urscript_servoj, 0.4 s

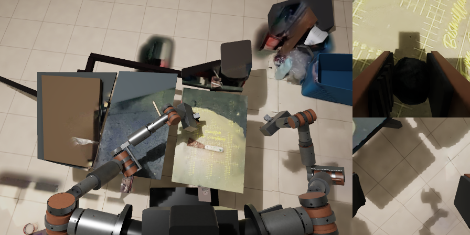R joints -80 52 103 -119 42 114 -20, 454 -456 118, 27 0 -96, 62 -77 17, 72. L joints -126 -105 132 -63 -32 67 21, 496 -76 51, 4 -57 -82, -97 -22 10, 22. Camera 79 33 1346, 32 1 -95, -1 -100 -1
servoj([-1.4026, 0.9017, 1.7994, -2.0697, 0.7262, 1.9967, -0.3426]) # right
rq_move(1) # right
servoj([-2.1911, -1.8359, 2.3030, -1.0911, -0.5547, 1.1682, 0.3665]) # left
rq_move(176) # left

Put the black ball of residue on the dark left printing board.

servoj([-1.9958, -1.6456, 1.9220, -1.4731, -0.5237, 1.4259, 0.5819]) # left
rq_move(255) # left
